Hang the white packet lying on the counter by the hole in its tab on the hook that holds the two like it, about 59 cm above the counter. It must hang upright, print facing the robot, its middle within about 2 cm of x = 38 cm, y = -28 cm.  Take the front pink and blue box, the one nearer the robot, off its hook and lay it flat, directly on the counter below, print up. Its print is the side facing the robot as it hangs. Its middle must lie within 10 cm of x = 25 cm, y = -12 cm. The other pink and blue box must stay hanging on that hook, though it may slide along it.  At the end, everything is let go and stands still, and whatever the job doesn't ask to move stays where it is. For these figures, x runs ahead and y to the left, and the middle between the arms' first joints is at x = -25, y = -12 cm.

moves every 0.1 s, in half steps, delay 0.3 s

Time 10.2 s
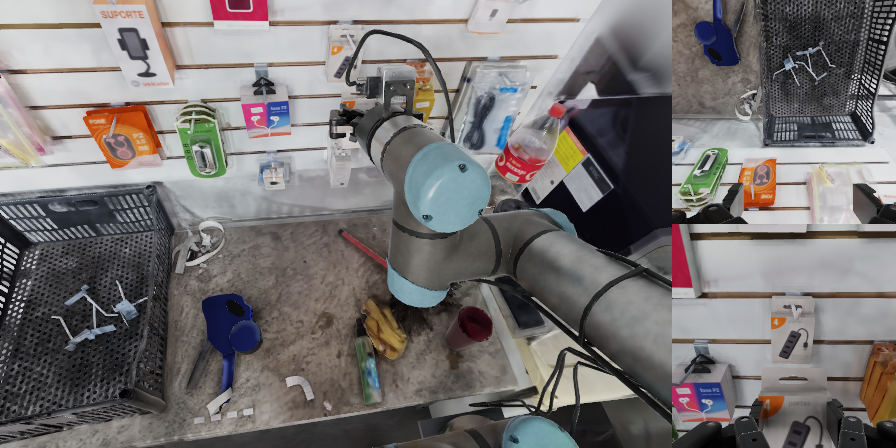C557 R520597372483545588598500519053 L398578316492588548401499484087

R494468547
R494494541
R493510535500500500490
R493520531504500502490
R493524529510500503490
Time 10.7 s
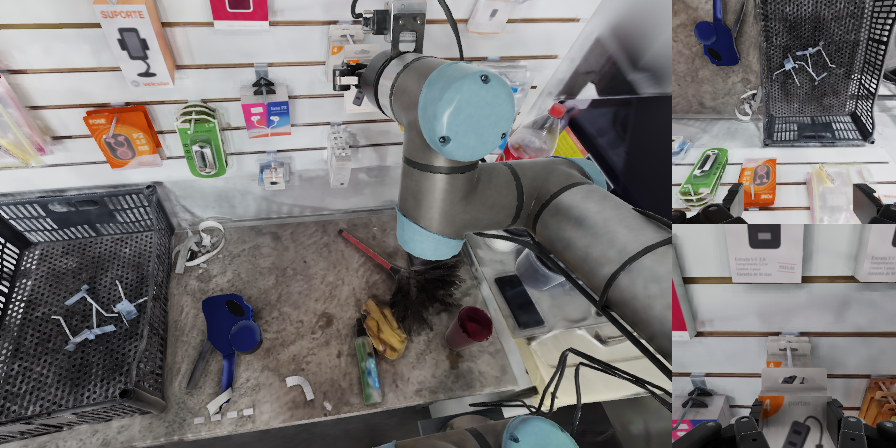C557 R520585379483548586598501519053 L398578316492588548401499484087

R493526527512500503490
R493530527514500503490
R493528527518498504490
R493526529522498504490
R493522531531500505490
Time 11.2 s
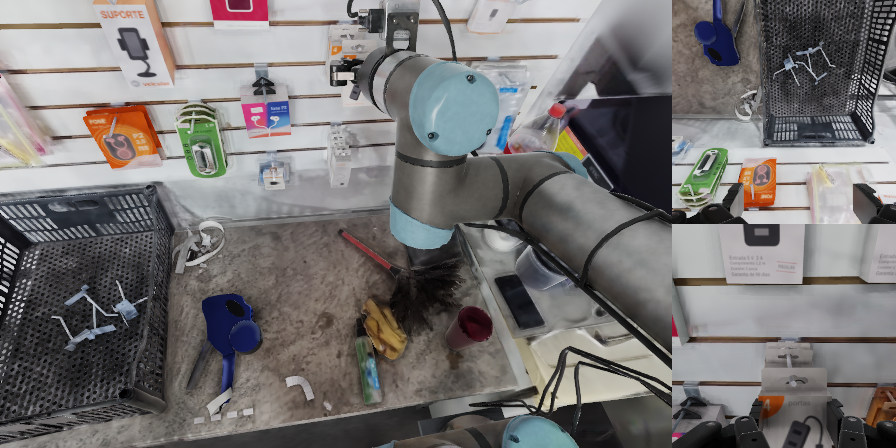C557 R520587384483545587598501519053 L398578316492588548401499484087

R493518533535500507490
R491514537539500508490
R490512539541500508490
R489510535539500508490
R491510533537500507490
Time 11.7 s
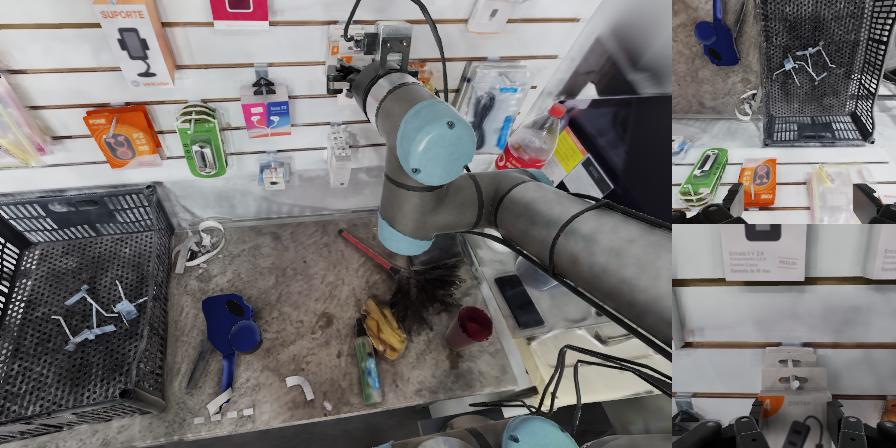C557 R518590389482532593598500519053 L398578316492588548401499484087

R494508523527500505490
R495506515516500504490
R497504508508500503490
R498504504
R498504502
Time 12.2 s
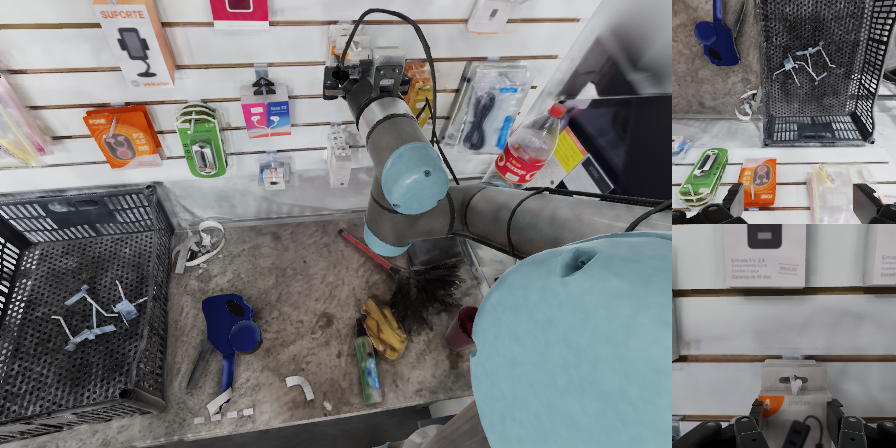C557 R517591394481513597598500519053 L398578316492588548401499484087

hold
hold
hold
hold
hold
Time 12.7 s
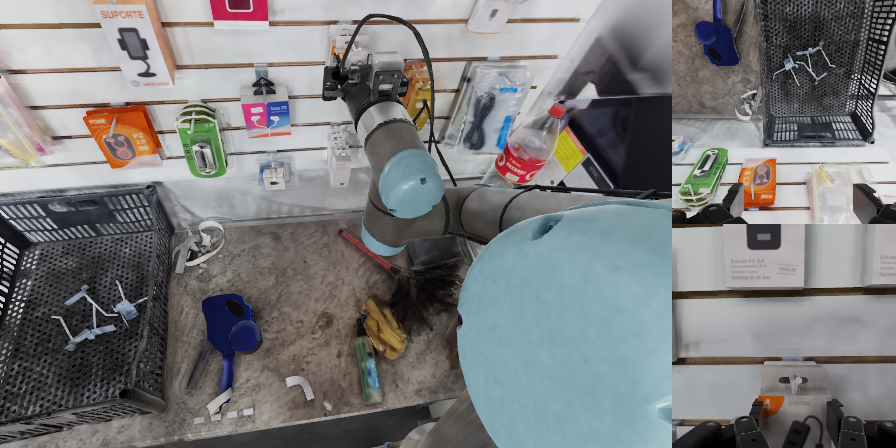C557 R517591395481510598598501519053 L398578316492588548401499484087

hold
R500500498500500498525
R500502498500500498525
R500502498500500500525
R500500498500500500525
R502500500500500500522
R502500500500500500507
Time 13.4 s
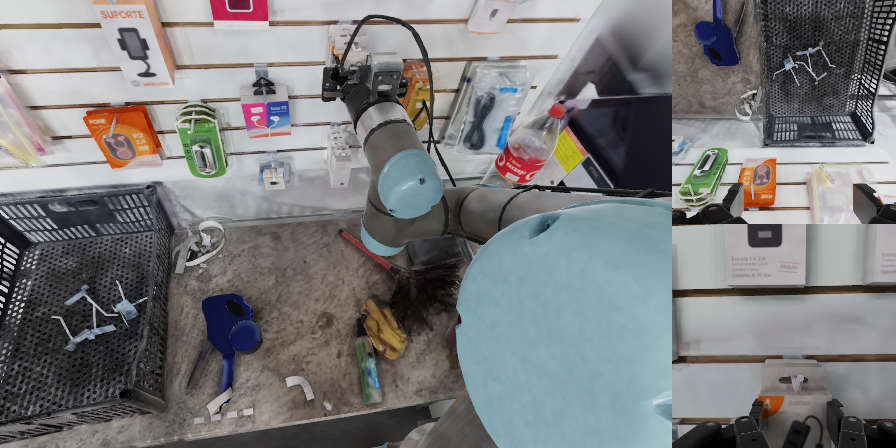C557 R517592395481510598598501519054 L398578316492588548401499484087

hold
hold
R503500488
R504500476
R503504443
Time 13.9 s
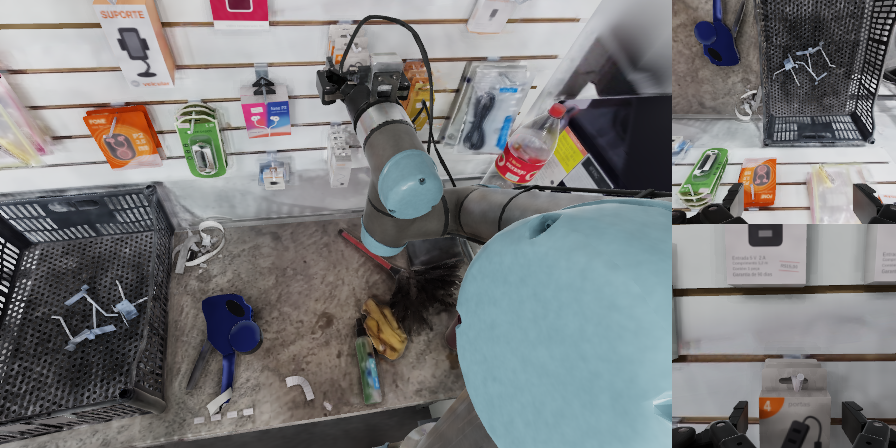C557 R517592395481510598598501519078 L398578316492588548401499484087

R502506415
R484516401502500500500
R470524394504502500500
R433540412506502501500
R403552429508504501500
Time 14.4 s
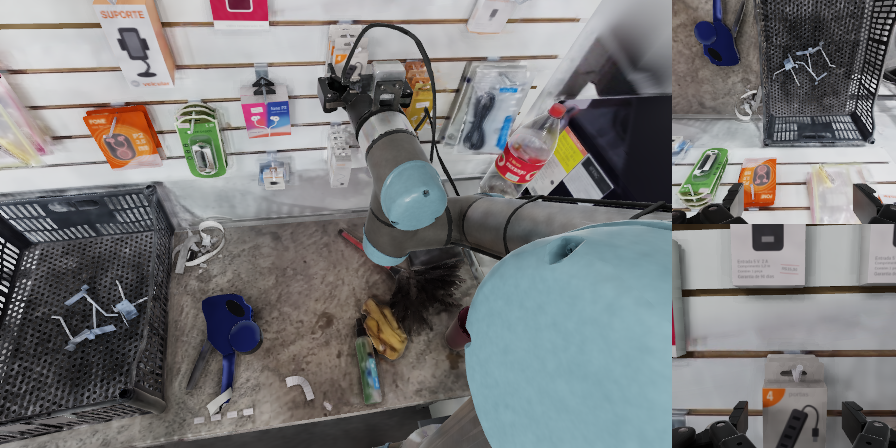C557 R517592389481510598598501519078 L398578316492588548401499484087

R371566452510504501500
R350576466512504501500
R341576479512504503500
R338578483512506503500
R364566487510504501500
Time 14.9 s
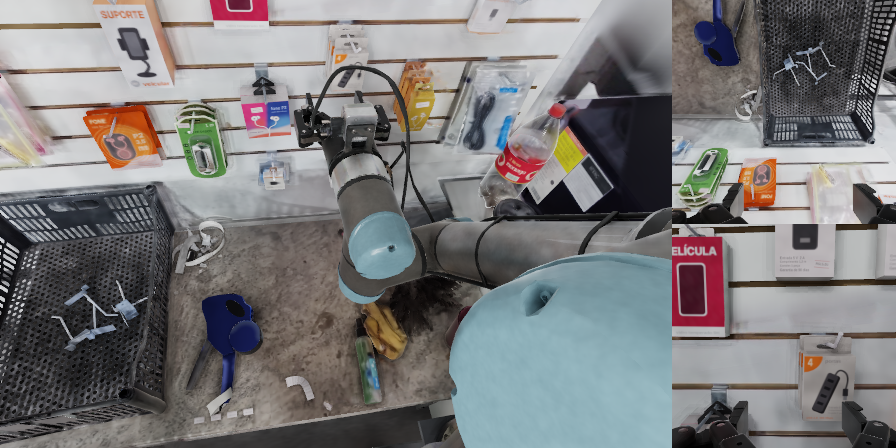C557 R507598377482507598598500518078 L398578316492588548401499484087

R391554490508504501500
R427536493
R455524496
R476514498
R488508499
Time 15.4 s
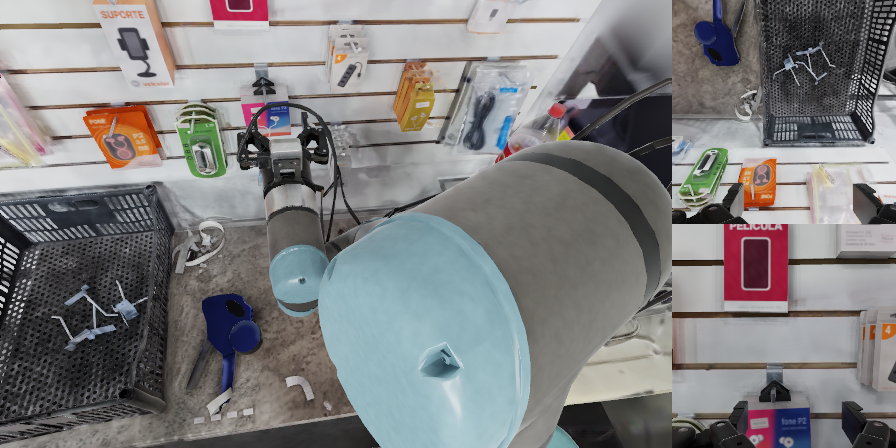C557 R486608375484501599599500516078 L398578316492588548401499484087

R494504499
R496502500
hold
hold
hold
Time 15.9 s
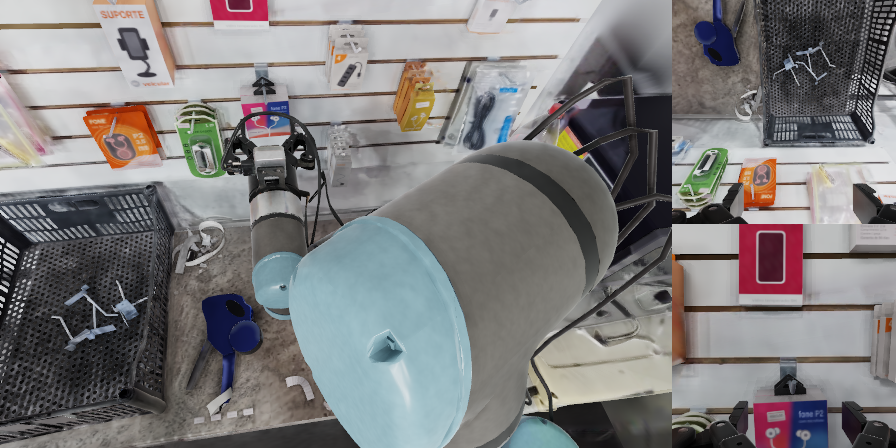C557 R482610375485500599599500515078 L398578316492588548401499484087

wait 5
R499500514
R497500528500500496500
R492500561501500494490
R486502588501500490490
R483504600501500490485
R484504604501500492485
R485504594501500494488
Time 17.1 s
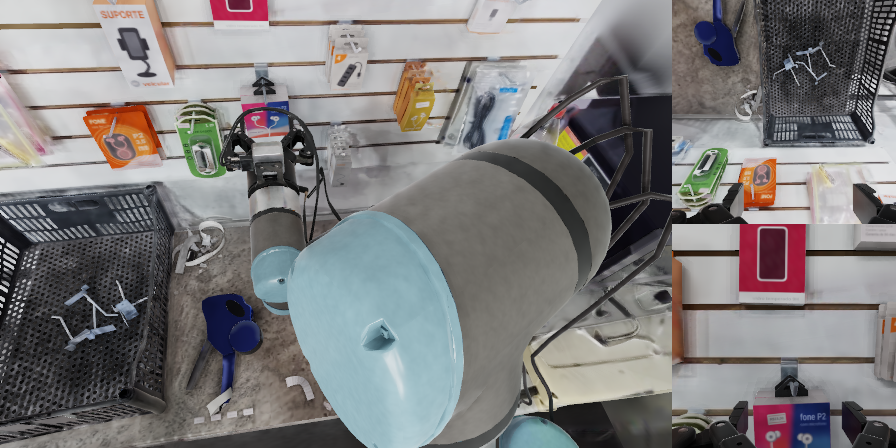C557 R481610378485500599599499515078 L398578316492588548401499484087

R488504582502500498490
R490502563500500498492
R494502545500500500493
R495502531500500500483
R498500518500500500484
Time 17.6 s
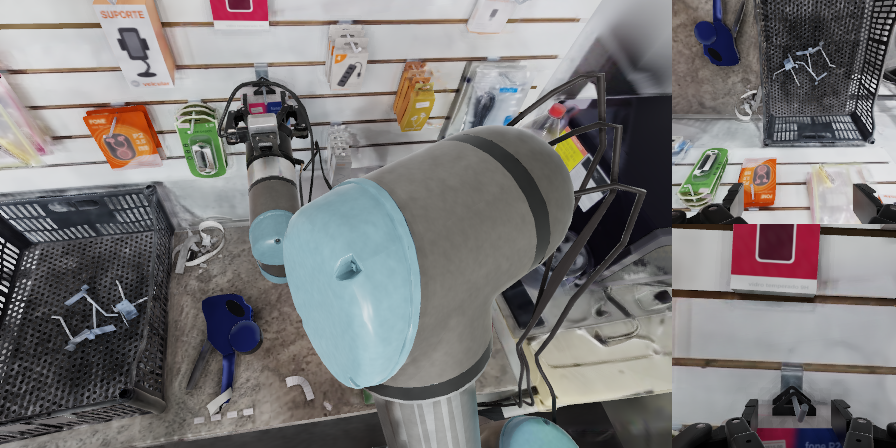C557 R479611392485500599599495515061 L398578316492588548401499484087

R499500512500500500460
R499500508500500500460
R499500506500500500460
R499500506500500500460
R498496504500500500471
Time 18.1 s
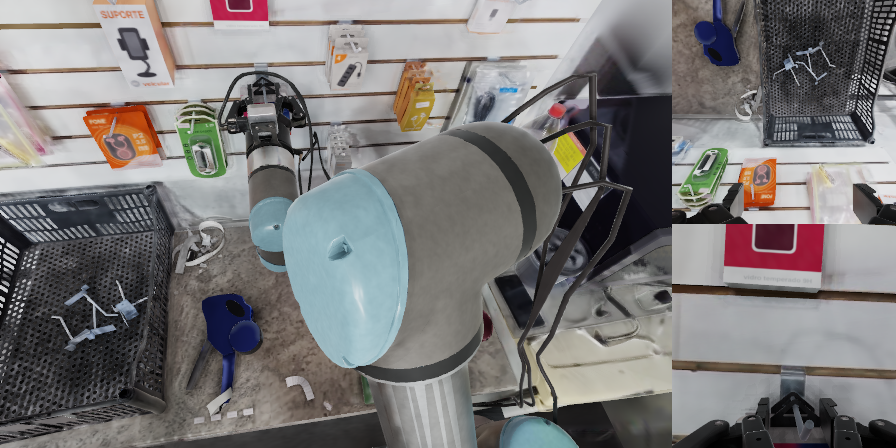C557 R478611397485500599599495515043 L398578316492588548401499484087

R500492502500500500472
R500492500500500500473
R500492500500500500473
R500492500
R500494500
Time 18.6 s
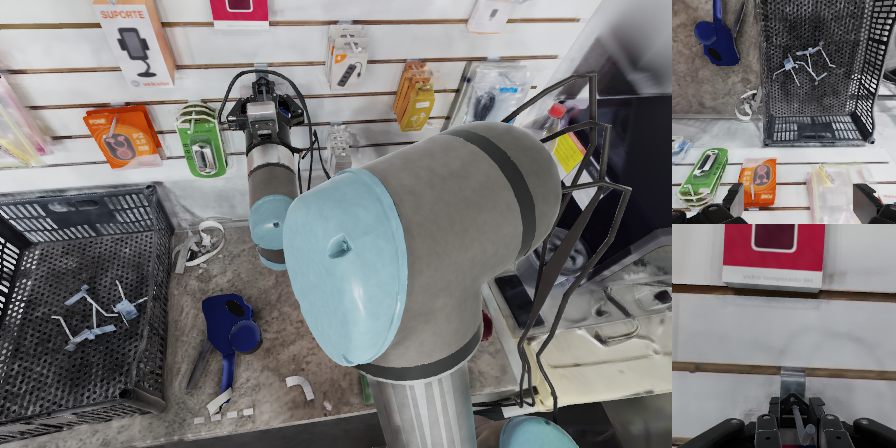C557 R478611397485500599599495515027 L398578316492588548401499484087

R500496500
R500496500
R500496500
R500496500
hold
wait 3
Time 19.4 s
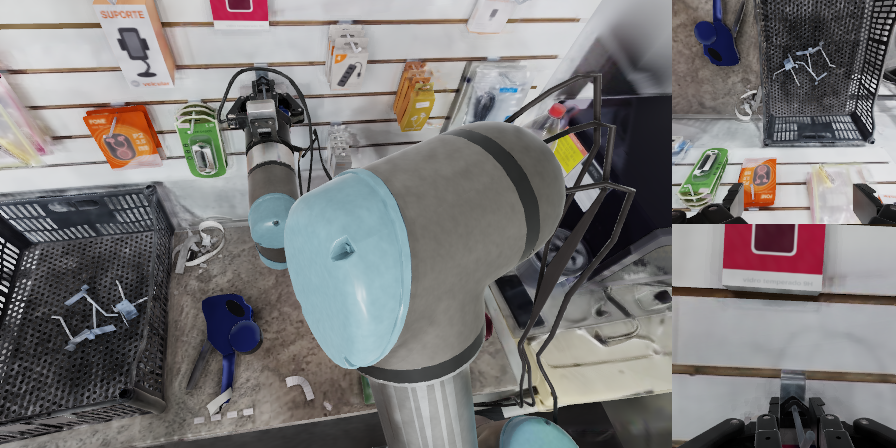C557 R478610397485500599599495515027 L398578316492588548401499484087

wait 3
R501500490498500498490
R502500482494500499490
R507500467486500497490
R508502455478500496490
R511502447467500495490
R511502443459500494490
R512500441453500492490
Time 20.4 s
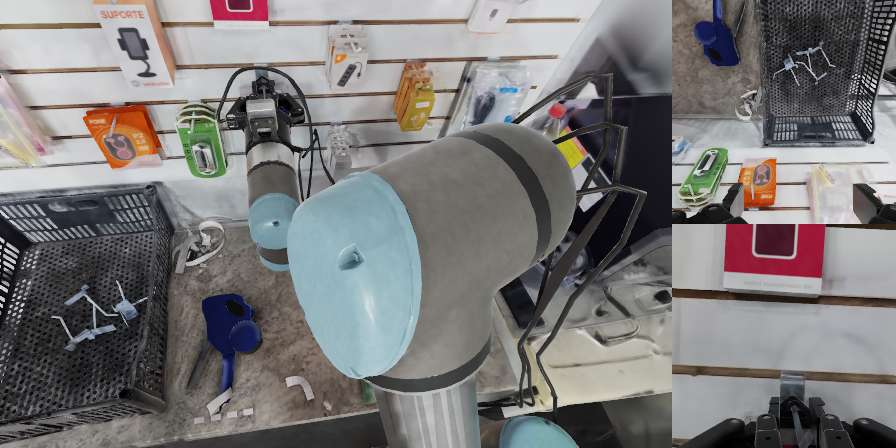C557 R478609396485503599599494516027 L398578316492588548401499484087

R512498441451500493490
R511488445453500492490
R511480449457500494490
R509474449459500494490
R509468451461500494490
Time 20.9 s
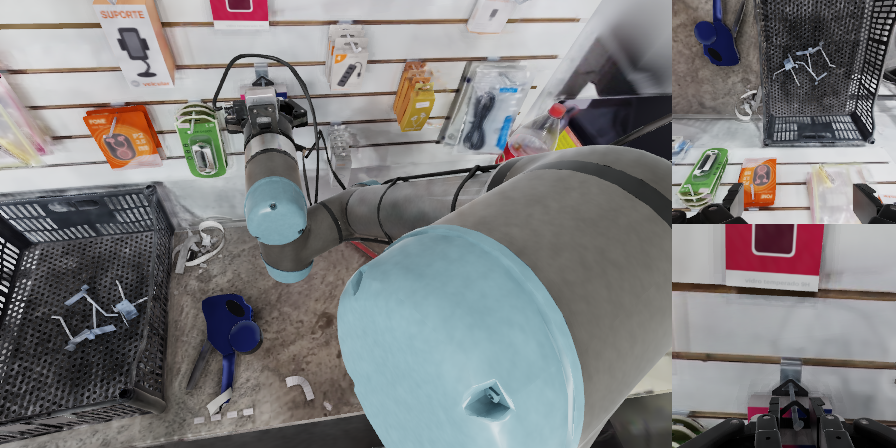C557 R480609388485523596598494517027 L398578316492588548401499484087

R512476435455500494490
R514482418447502493490
R517532402437502494490
R518580390429502493490
R518636398429502493490
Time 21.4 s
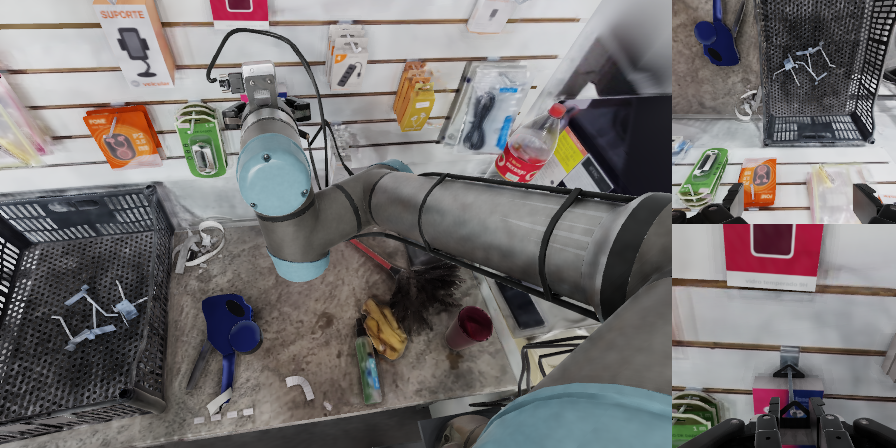C557 R481605380486544589598495518027 L398578316492588548401499484087

R515678410433504492490
R515708428441504494490
R513726443447504493490
R510738457453504494490
R507742467455502494490
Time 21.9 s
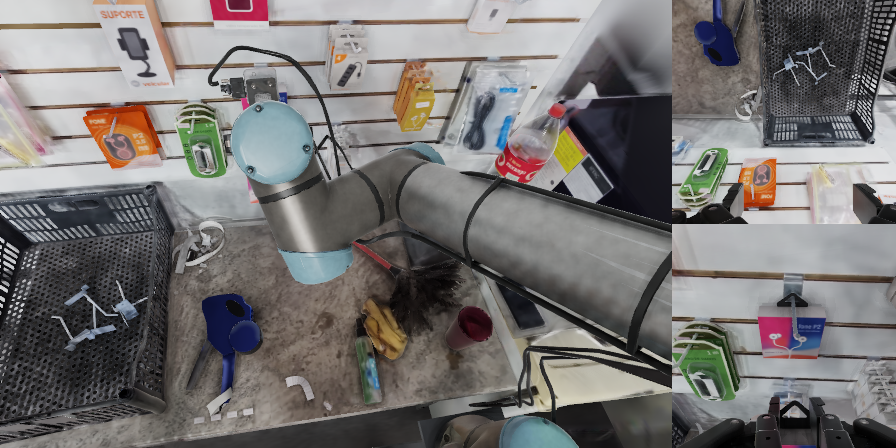C557 R483618366489572569598497518027 L398578316492588548401499484087

R506746477459502496490
R504746484461502496490
R503746490461502496490
R503746494463502495490
R502746498461502496490
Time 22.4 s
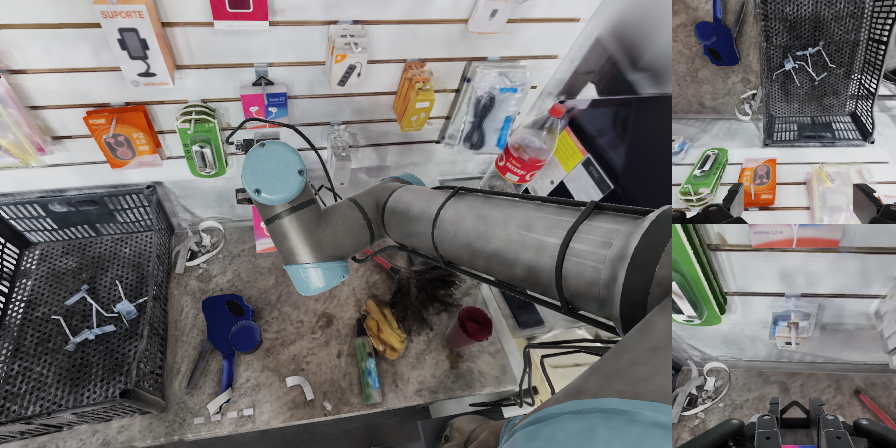C557 R484653360492587549598499517027 L398578316492588548401499484087

R500746504461504496490
R501738510461504494490
R499732514461502494490
R500710518461502494490
R500692520463502493490
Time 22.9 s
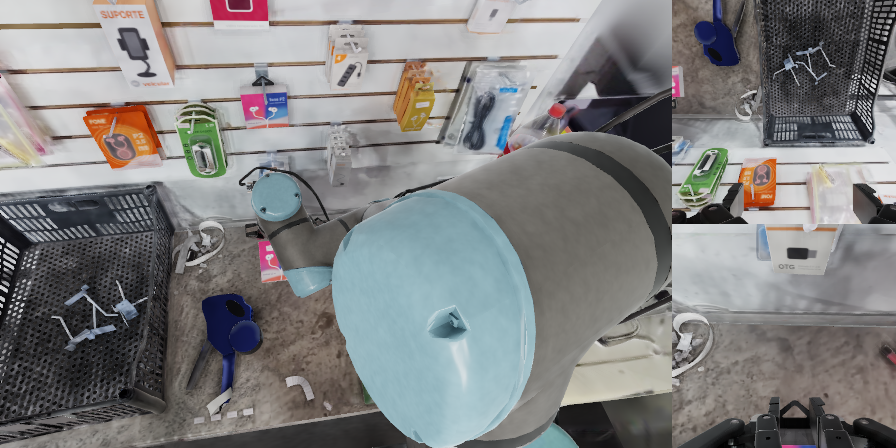C557 R484689360495595531599500516027 L398578316492588548401499484087

R500660516467500495490
R499634512474500497490
R501600508480500498490
R500574504486500497490
R500548500492500499490
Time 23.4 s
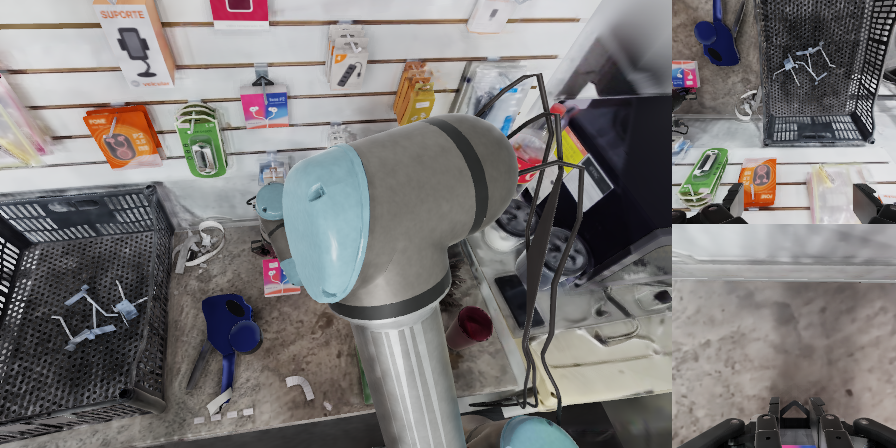C557 R484719363498599513599500516027 L398578316492588548401499484087

R500530500
R502516498
R502510498
R502506498
R502504498
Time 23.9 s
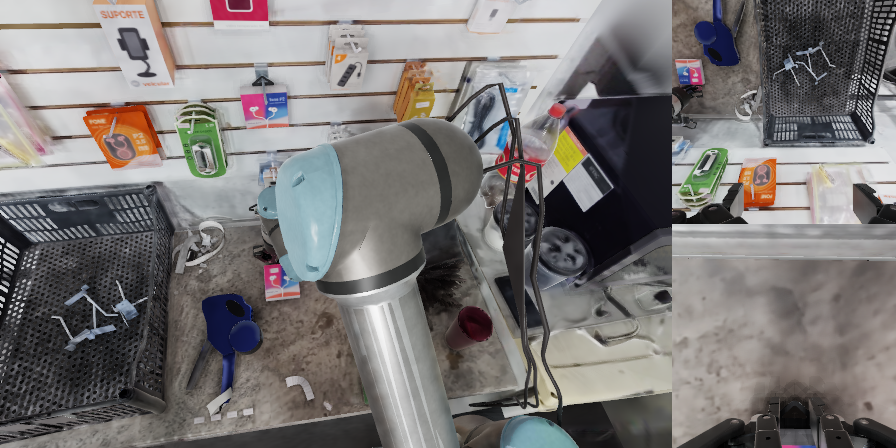C557 R484729363499600506599500516027 L398578316492588548401499484087

R502504498
R502504498
hold
hold
hold
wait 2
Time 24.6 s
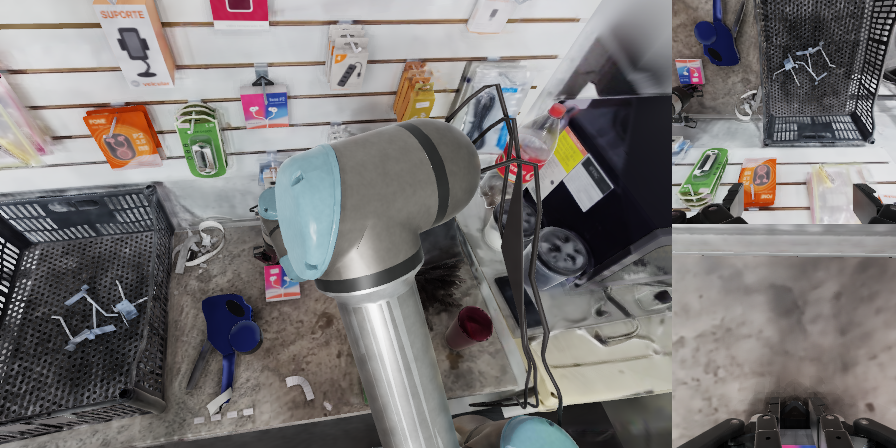C557 R484730363499600506599500516027 L398578316492588548401499484087

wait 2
R498500500500500500535
R498500502500500500535
R498498502500500500535
R498494504500500500535
R498484504500500500528
R498474504500500500513
R498446502
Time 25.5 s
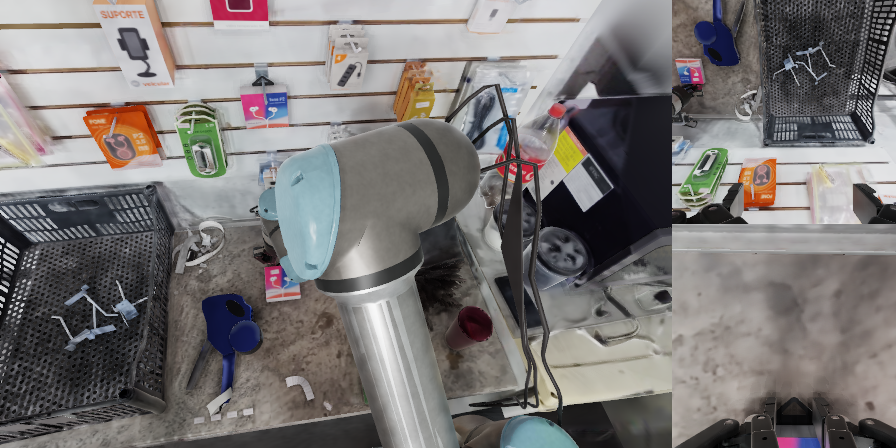C557 R484730363499600505599500516041 L398578316492588548401499484087

R498422500
R502402482
R505388465
R510384439
R512384418
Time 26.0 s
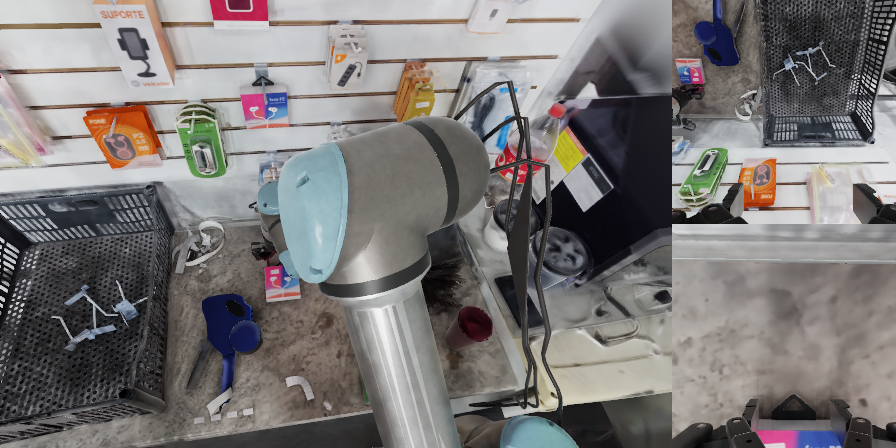C557 R484725363499600505599500516062 L398578316492588548401499484087

R512404420
R511422429
R509450449
R505468469
R502482484
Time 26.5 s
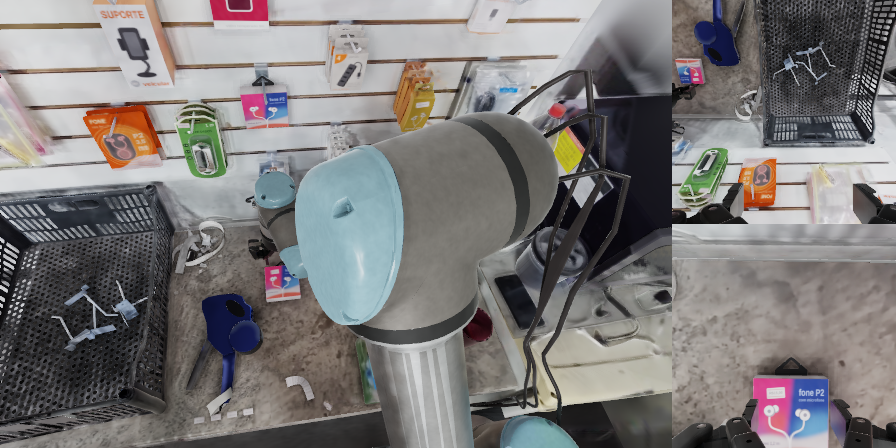C557 R485709355499600505599500516062 L398578316492588548401499484087

R501490492
R502494496
hold
hold
hold
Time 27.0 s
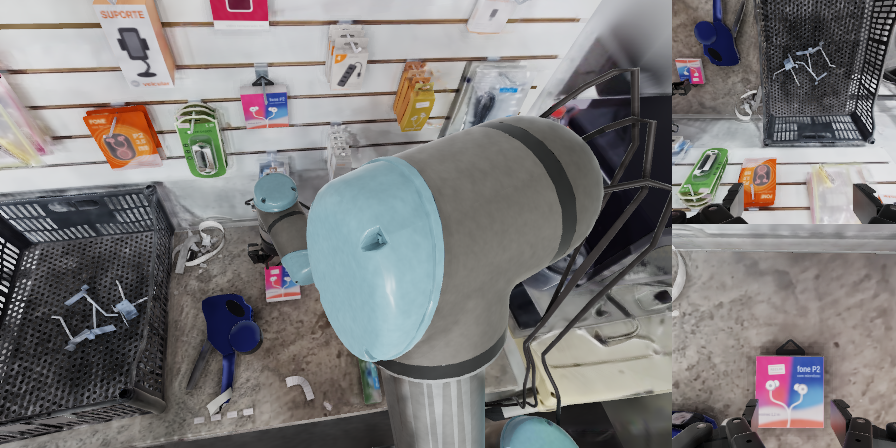C557 R486704350499600505599500516062 L398578316492588548401499484087

hold
hold
hold
hold
hold
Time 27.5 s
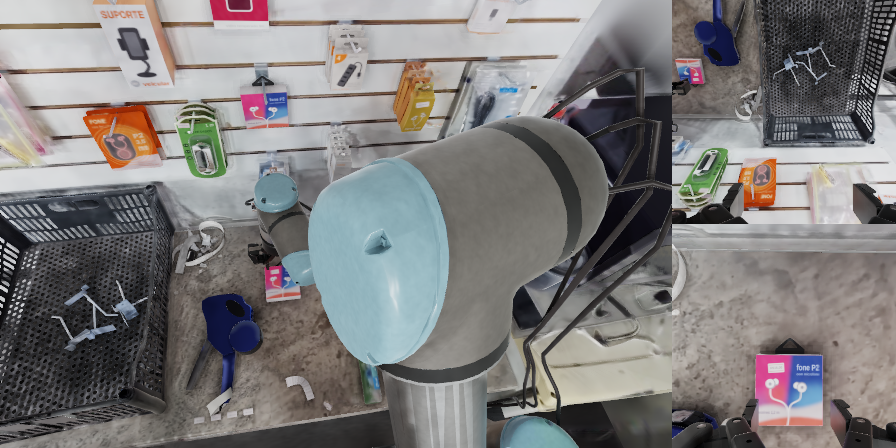C557 R486704350499600505599500516062 L398578316492588548401499484087

hold
hold
hold
hold
hold
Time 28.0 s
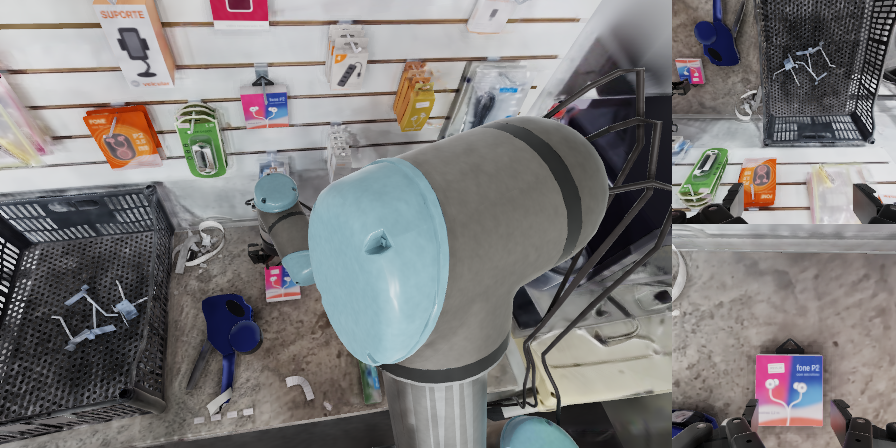C557 R486704350499600505599500516062 L398578316492588548401499484087

hold
hold
hold
hold
hold
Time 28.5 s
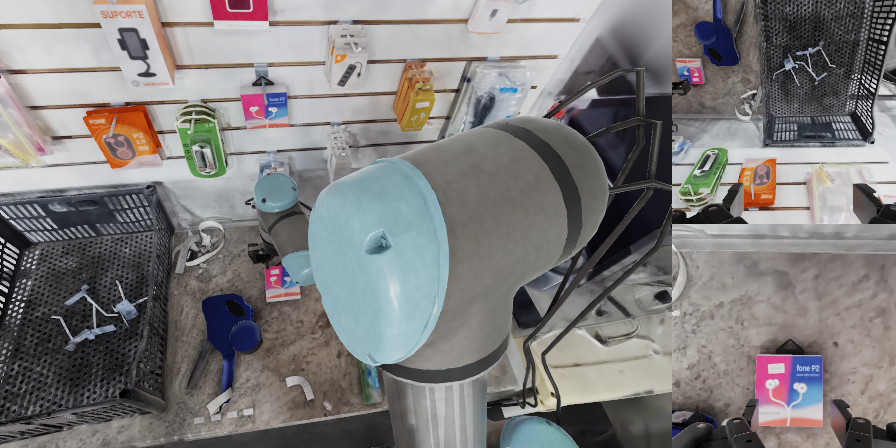C557 R486704350499600505599500516062 L398578316492588548401499484087

done
